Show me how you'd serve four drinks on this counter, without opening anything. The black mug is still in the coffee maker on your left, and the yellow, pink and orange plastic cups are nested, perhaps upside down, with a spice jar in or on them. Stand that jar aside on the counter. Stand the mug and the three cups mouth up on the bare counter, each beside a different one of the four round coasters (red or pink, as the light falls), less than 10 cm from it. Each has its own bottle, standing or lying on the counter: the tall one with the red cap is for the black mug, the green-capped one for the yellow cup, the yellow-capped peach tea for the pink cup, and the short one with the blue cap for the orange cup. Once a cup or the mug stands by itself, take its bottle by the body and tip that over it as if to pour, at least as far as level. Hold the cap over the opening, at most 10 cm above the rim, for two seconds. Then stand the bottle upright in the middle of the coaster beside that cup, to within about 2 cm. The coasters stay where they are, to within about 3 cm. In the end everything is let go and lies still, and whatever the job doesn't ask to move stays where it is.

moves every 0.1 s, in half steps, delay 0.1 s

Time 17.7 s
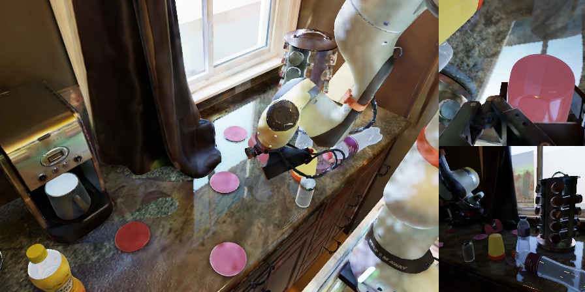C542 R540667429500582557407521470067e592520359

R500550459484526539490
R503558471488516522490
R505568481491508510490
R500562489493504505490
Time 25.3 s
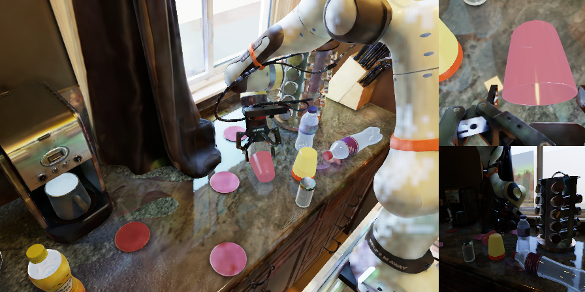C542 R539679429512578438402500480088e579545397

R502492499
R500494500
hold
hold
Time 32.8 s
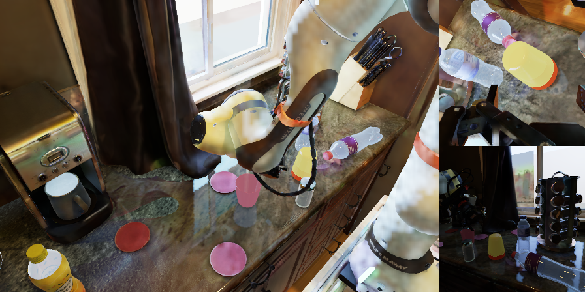C542 R556654413573557538499557418088e579524358

R548564549410468433500
R534548540428474450500
R524534531443482461500
R510514520464488476500
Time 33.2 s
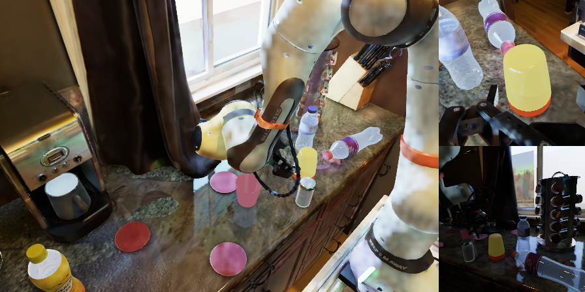C542 R565665420585545528526510404088e568533372

R503502512479494487500
R499494507488496492500
R500488504493498494500
R500488504494498496500
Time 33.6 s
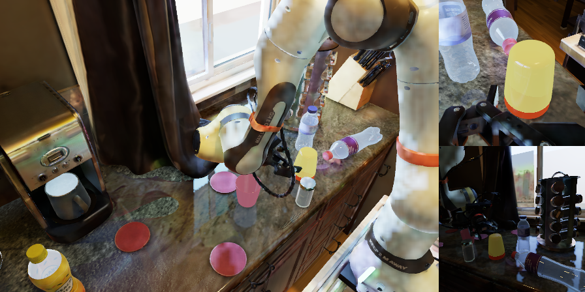C542 R565666421586543527529502404088e565536375

R502490504
R501492502
R500494500
R499494498
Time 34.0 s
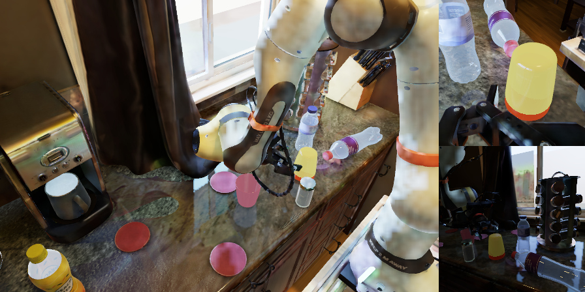C542 R565665422587542527529500404088e565536375

R498496496
R500498496
R500498496
R503498497
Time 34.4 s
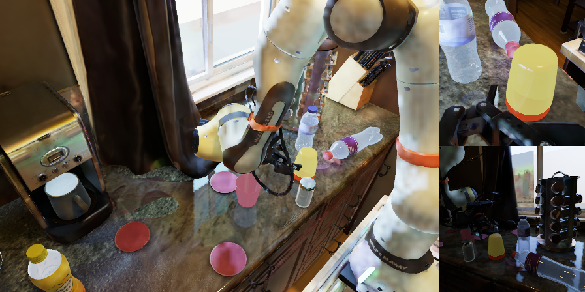C542 R565665422587542527530499405088e565536375

R503498497
R503498497
R500498496
R500498496
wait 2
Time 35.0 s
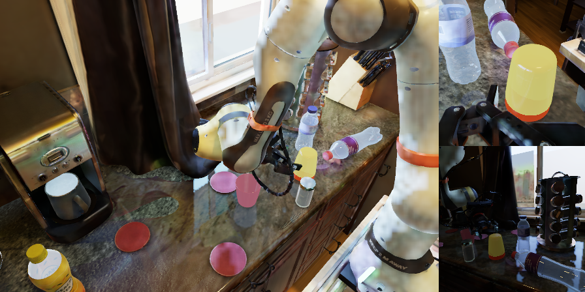C542 R565665421587542526529499404088e565536375

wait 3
R526516506500506500500
R551532514500512500500
R568540518500514500500
R568548520501514502500
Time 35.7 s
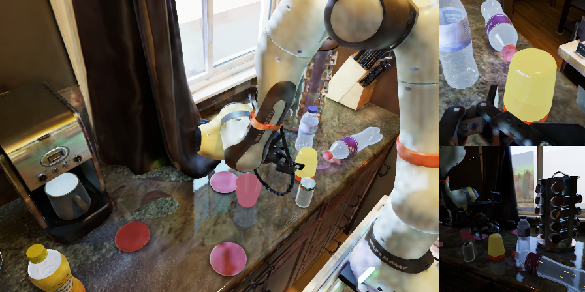C542 R568665422588541524527499404088e565536376

R553546517502512504500
R537540515503506503500
R518532512504502505500
R506528510506498504500
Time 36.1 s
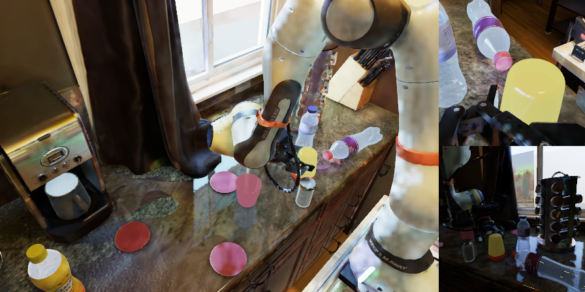C542 R577668423590541517520497402088e566537378

R500524511506498504500
R500522511506498504500
R500522511506498504500
R500522511506498504500
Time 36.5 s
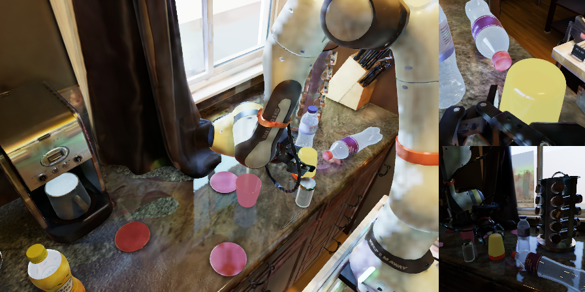C542 R577669423589542517519498402088e566537379

R502520510
R503514507
R502508504
hold
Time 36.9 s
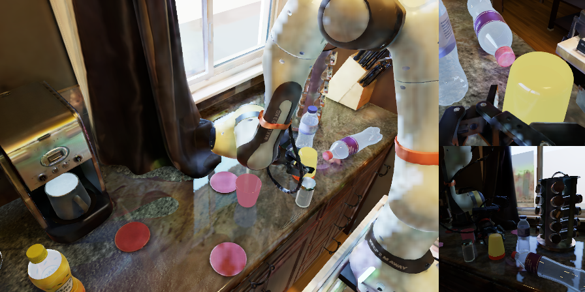C542 R578672424589542518520500402088e566538380

hold
R496498502
R496498502
R496498502
R496498500
R496498500
R496498502
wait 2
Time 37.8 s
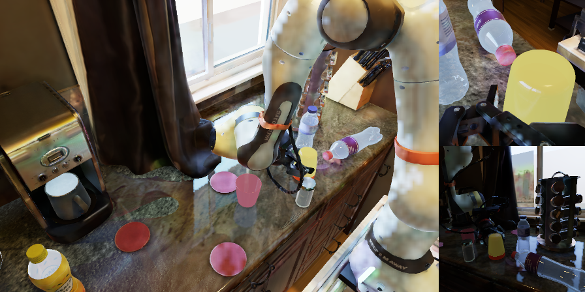C542 R577672424589542518520500402088e566538380

hold
hold
hold
R502498499499500498460
R502498499499500498460
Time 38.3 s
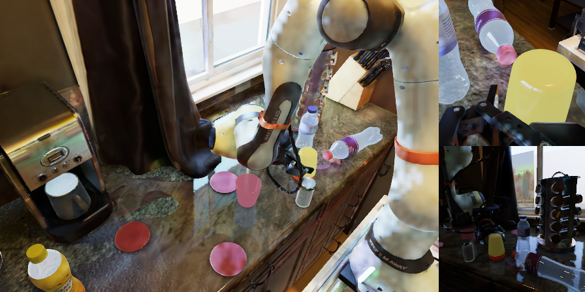C542 R577672425589543519520500402087e566538380

R502498499499500498460
R502498499499500498460
R502498499499500498460
R502498499499500498460
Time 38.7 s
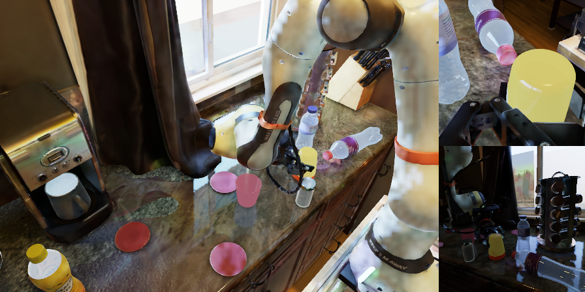C542 R577672425589543519520500402068e566538380

R502468499499492498460
R503438501499484498490
R501394502497478499490
R504360498498474501490
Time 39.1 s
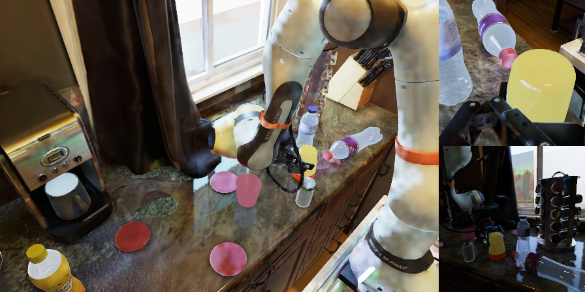C542 R577669425589541521523500403067e568536378

R496362500512480513490
R489378500523486525490
R472412505545498546490
R454440510563506565490
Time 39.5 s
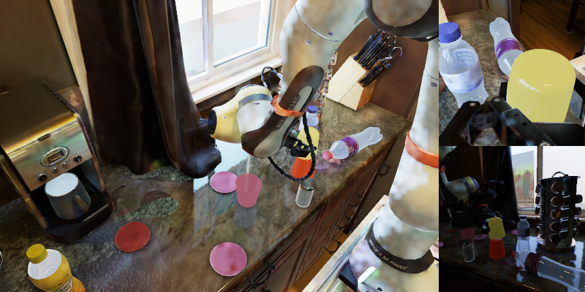C542 R574651427584544530530509405067e578527367

R440482512575516582490
R431510511579524593490
R429536507575530599490
R431552506570534603490
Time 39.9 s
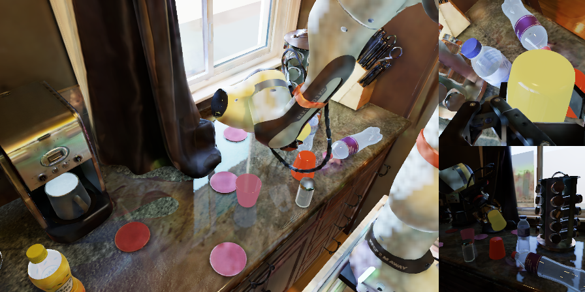C542 R562648431563562546505556417067e588521356

R437560504559538603490
R439564499548540601490
R443560493536542600490
R445558488529542596490
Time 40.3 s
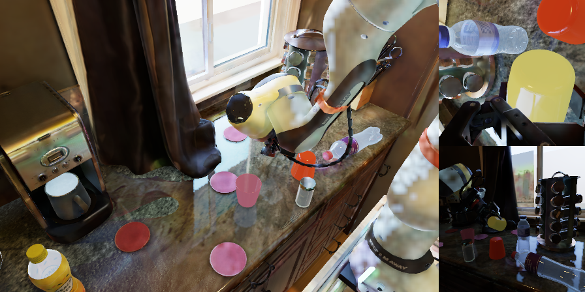C542 R551657434538573557458569441067e591520355

R449554482519544594490
R453554476511544591490
R460550467501544586490
R468548459493544583490
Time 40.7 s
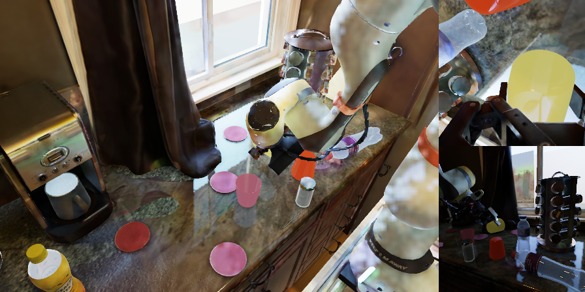C542 R543664432514578561420545460067e592520357

R477546453486542577490
R483544449481540570490
R490546450479532554490
R494548453480524541490
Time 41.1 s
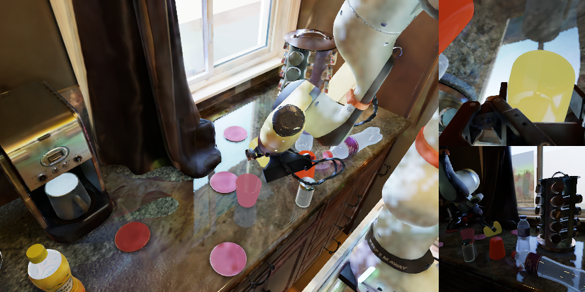C542 R540668428497582557404515475067e591521360

R498558464486514523490
R500568474489506511490
R497562482492502506490
R494554490493502503490
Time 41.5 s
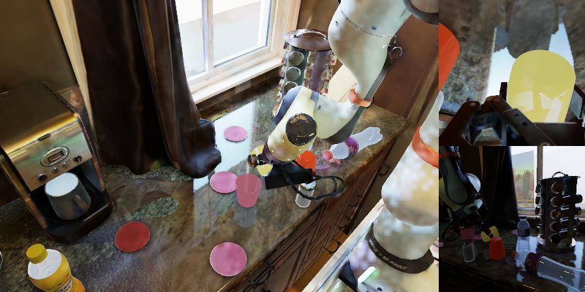C542 R541675424491584554402502481067e589522364

R490536491494502502490
R489522494
R491512493
R493508492
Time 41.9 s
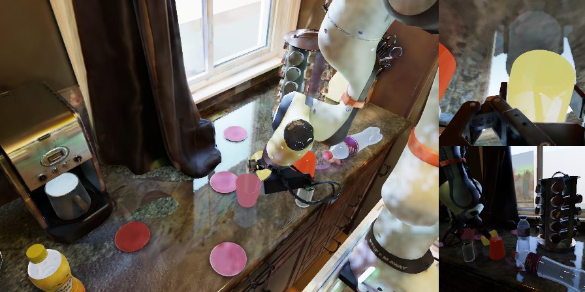C542 R541680424492585553402502482067e585524368

R494506490
R494506490
R494506490
R494506492
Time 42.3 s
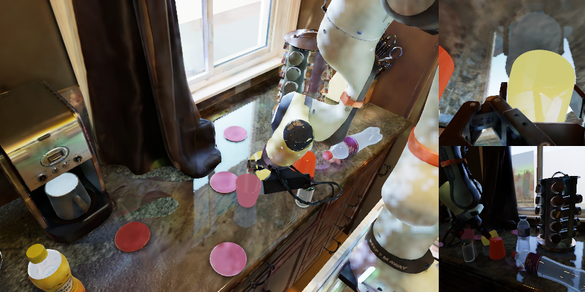C542 R540680424492585552402501482067e585525369

R498504494
R498504496
R501504497
R501504497
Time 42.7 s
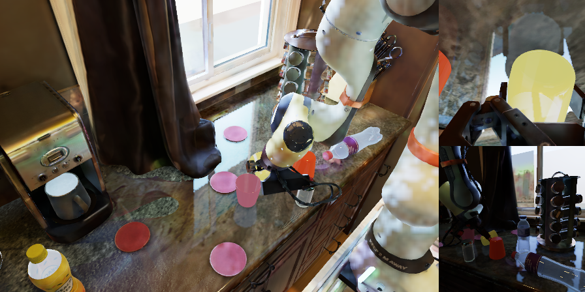C542 R540680423491585552402501482067e585525369

R501504497
R501504497
R501504497
R501504497
R501502497
R501502497
R501502497
R501502497498500501520
R501502497498500501520
R501502497498500501520
R501498502500500500514
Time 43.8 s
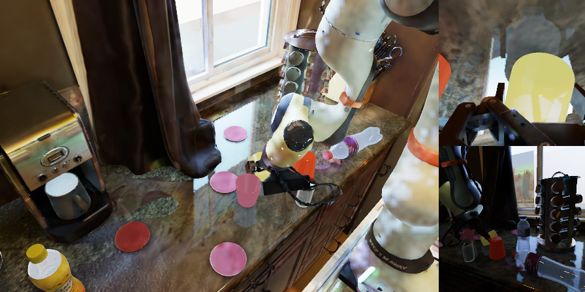C542 R540682422491586550402500482082e584525369

R500470496500500500505
R501446482497502499500
R505428476
R510414472499504498500
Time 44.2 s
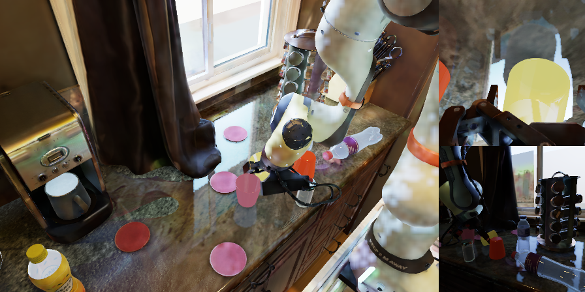C542 R539681421491587548402500483087e585525368

R510420492501506493500
R509430511502508488500
R504444531497510482500
R505456543492512475500
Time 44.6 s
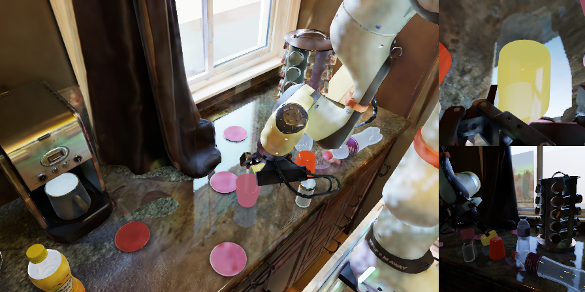C542 R537672421495589546401501487087e590521361

R508468546486510471500
R507474545479508470500
R508482536471506471500
R508490529463506472500
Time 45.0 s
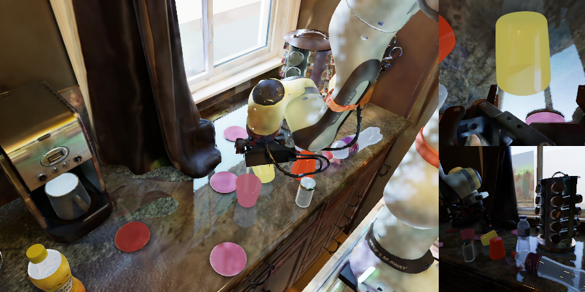C542 R535667428506592539401510493087e591521360

R509498522449504476500
R507502517440502479500
R507504512425498490500
R506504510416496500500
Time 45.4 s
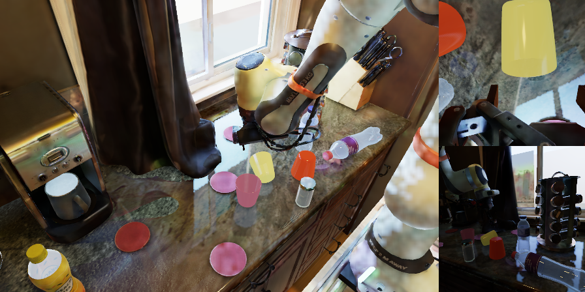C542 R535665434517598512402518494087e587523365

R509506505415492509500
R508506503418488516500
R500504494432488519500
R492502486444488521500
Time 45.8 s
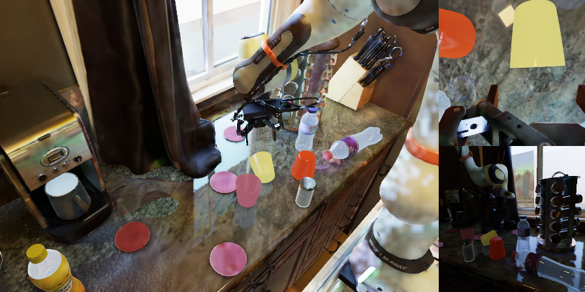C542 R539666437514597480401511488087e584527374

R485496478461490516500
R482492473472492511500
R483486470481494508500
R485484467485496506500
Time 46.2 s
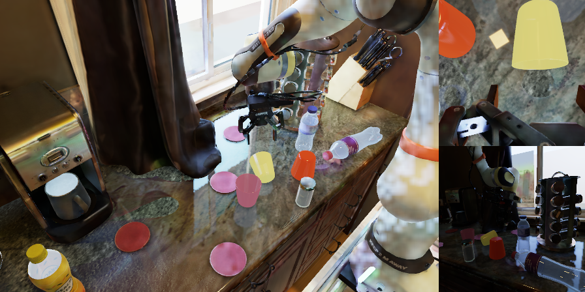C542 R539668439509594466401504484087e583531381

R489482468485496506500
R492482469485498506500
R495484476489498505500
R498488486493498503500
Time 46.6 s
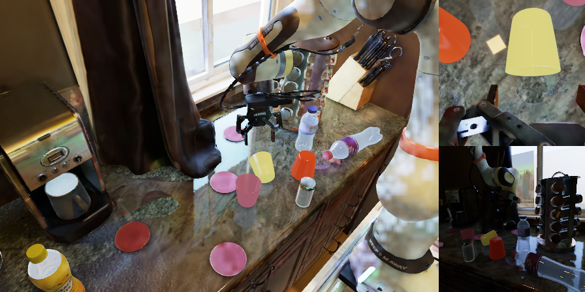C542 R537667437508592463402502482087e583531381

R501492491
R502496495
R501496497
hold
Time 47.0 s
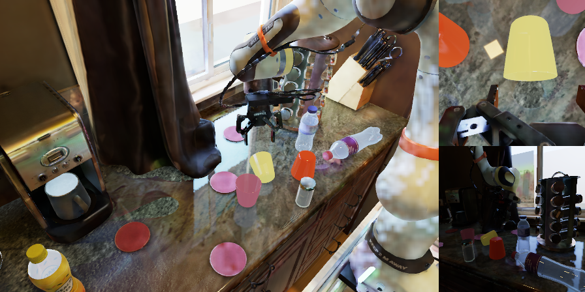C542 R537666435508591460402500482087e583531382

hold
hold
hold
hold
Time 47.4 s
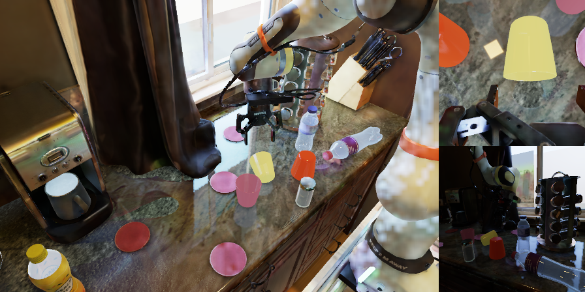C542 R537665436508591460402500481087e583531381

hold
R503502497
R505530485
R508558473502502499500
R509576468
R503584471
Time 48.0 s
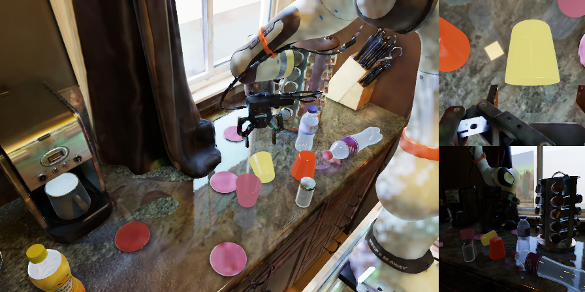C542 R538668433508591460402500482087e583531382

R498572479
R495556489
R493536499
R491524504
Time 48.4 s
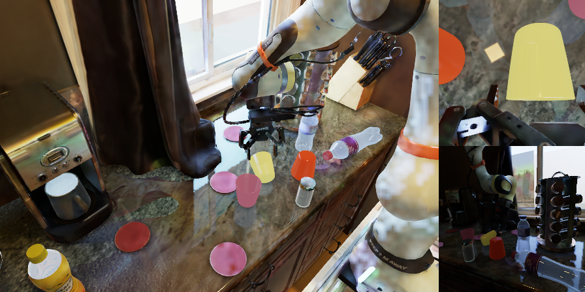C542 R540676429508591459402501482087e582533384

R492516506
R492514506
R492514506
R492514506
R493514503
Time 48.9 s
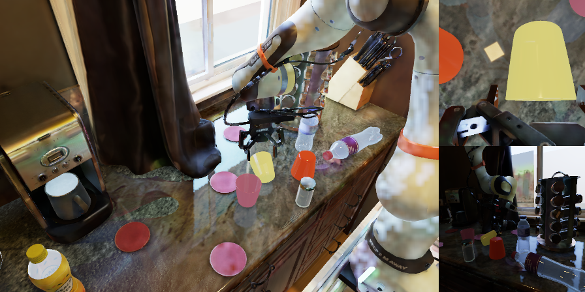C542 R539677429508591460402500482087e581533384

R496512502
R499508503
R501504502
hold
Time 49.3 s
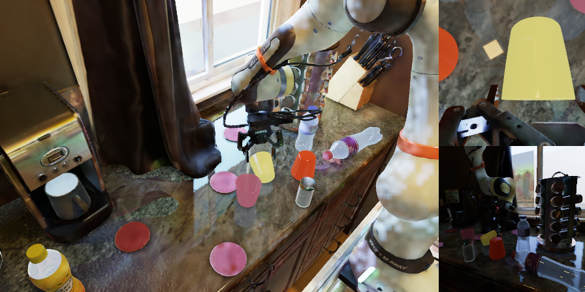C542 R538679429507592461402500482087e581534384

R502498504
R502498504
hold
hold
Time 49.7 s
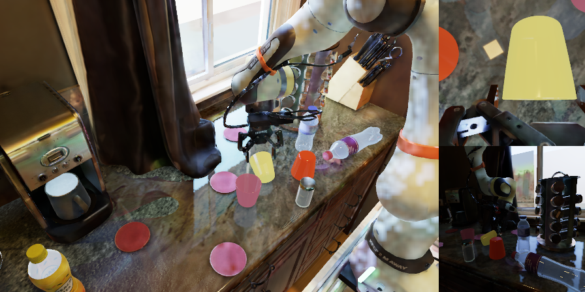C542 R539679429507592461402500482087e581534385

hold
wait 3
R498498501500500500460
R500498500500500500460
R500498500500500500460
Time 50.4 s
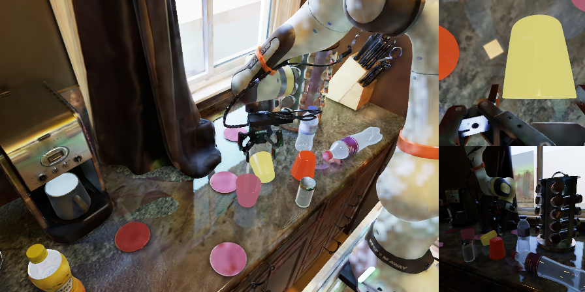C542 R539679430507592461402500482081e581534385

R500498500500500500460
R497468499500500500460
R496438500500498500460
R465398499514500492490
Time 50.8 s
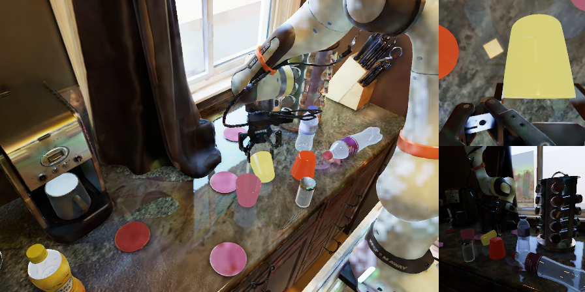C542 R538678430507592462402500482076e581533383

R439366499528500484490
R406358480548500476490
R385362463565500469490
R375390432574500470490
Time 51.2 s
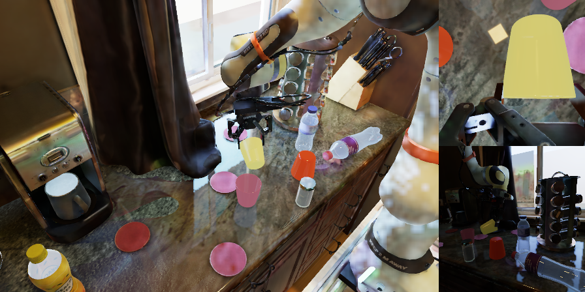C542 R524659431514597480402511484076e581527372

R374418413579500472490
R382456397580500480490
R389480392580500485490
R394500390580500495490
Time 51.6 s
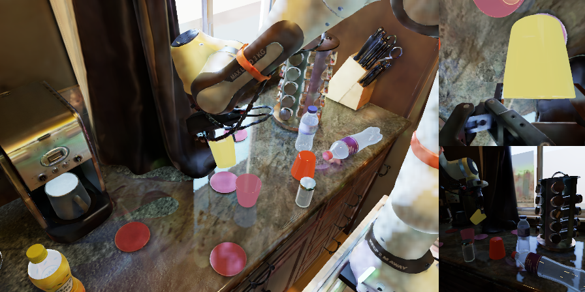C542 R503649417525596516404526491076e579524361

R395510392581500502490
R393522391583498513490
R386528389584496522490
R383538392584494531490
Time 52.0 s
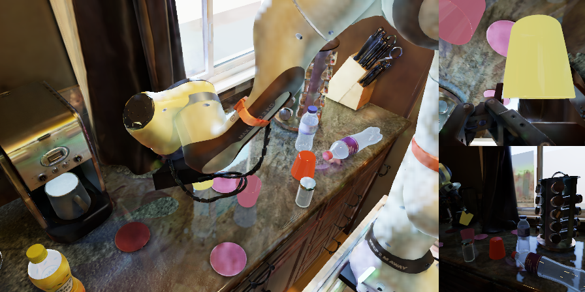C542 R487649398522581554403525502076e570526354

R381544393581492538490
R401556415565492536490
R417564435550492533490
R442570470527494519490
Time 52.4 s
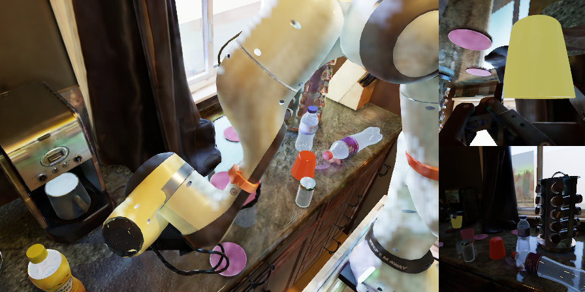C542 R472656378505555584400504504076e554536347

R462570496514494507490
R476554514505496502490
R482538518504496500490
R483520511
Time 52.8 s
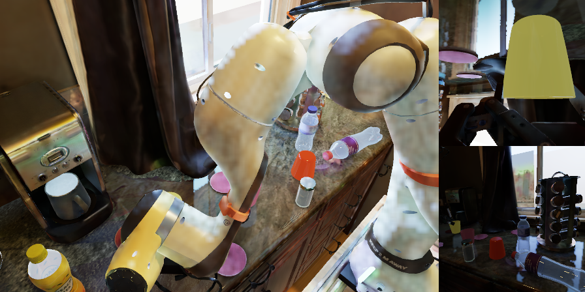C542 R470665377503551586400500503076e546543345

R484512504
R486506502
R488504503
R488506503
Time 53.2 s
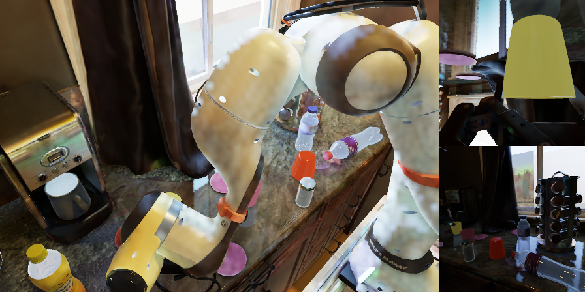C542 R469666377503550586400500503076e544544345

R490506502
R492506501
R494506500
R496504500
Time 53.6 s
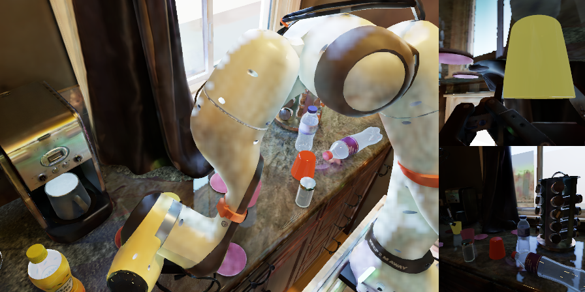C542 R468666378501549587400500501076e544544345

hold
hold
hold
hold
R502500499499500498514
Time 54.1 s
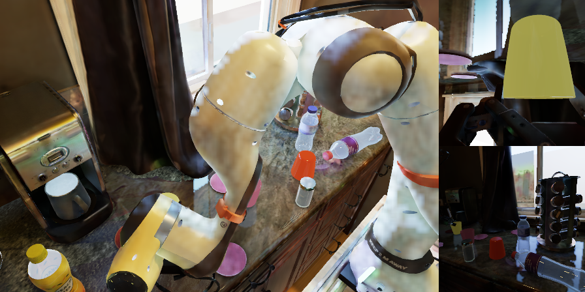C542 R467667378501549587400500501076e544545345

R502500499499500498512
R502500499499500498512
R502500499499500498507
R503486475
